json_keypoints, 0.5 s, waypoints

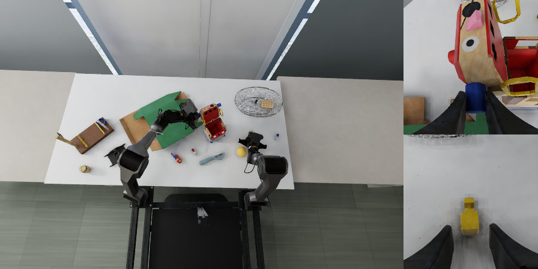R 363 -331 21, 74 -17 -65, -21 -98 1, 36. L 431 15 164, 38 -63 -68, -86 -51 -1, 20. Camera 0 0 1108, 32 -2 -95, 3 -100 3
{"right": {"points": [273.7, -310.9, 98.6, 368.9, -303.9, 20.8, 357.2, -358.1, 21.4]}, "left": {"points": [385.3, 89.6, 245.4, 413.8, 4.5, 163.3, 448.0, 24.8, 163.8]}}

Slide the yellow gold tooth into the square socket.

{"right": {"points": [286.5, -313.3, 90.0, 382.6, -309.9, 14.3, 372.7, -356.7, 14.8]}, "left": {"points": [385.4, 89.6, 245.4, 422.3, 9.5, 163.5, 439.5, 19.7, 163.7]}}
